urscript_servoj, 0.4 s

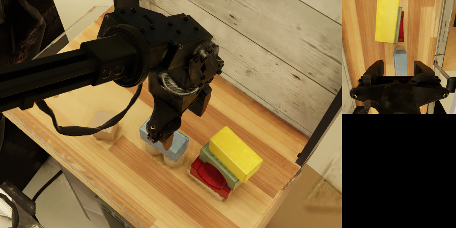R joints -8 1 28 2 62 -99, 269 -33 108, -3 2 -100, -100 1 3, 51. Camera 66 -189 615, 36 30 -89, 64 -77 0
servoj([-0.1410, 0.0223, 0.4917, 0.0436, 1.0895, -1.7325])
rq_move(3)

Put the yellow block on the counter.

servoj([-0.2767, 0.0363, 0.3719, 0.0326, 1.1835, -1.7805])
rq_move(0)
